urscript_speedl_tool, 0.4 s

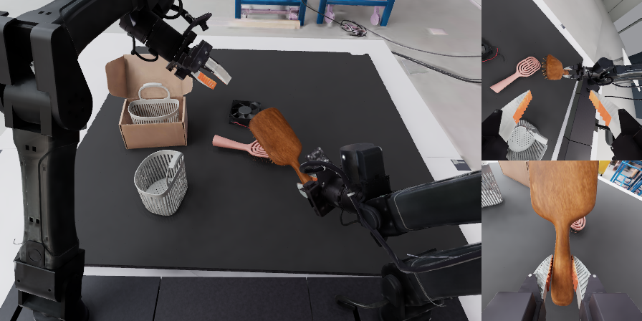R 163 543 483, -37 57 73, 80 -20 56, 28. L -46 338 577, 79 60 -9, 35 -58 -74, 90. Camera 627, 1 70 71, 100 -2 0

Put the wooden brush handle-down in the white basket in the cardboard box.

speedl(in_tool([0.094, -0.028, 0.045, 0.12, 0.35, -0.28]), a=5) # right
rq_move(255) # right
speedl(in_tool([0.000, 0.000, 0.000, 0.00, 0.00, 0.00]), a=5) # left
rq_move(0) # left
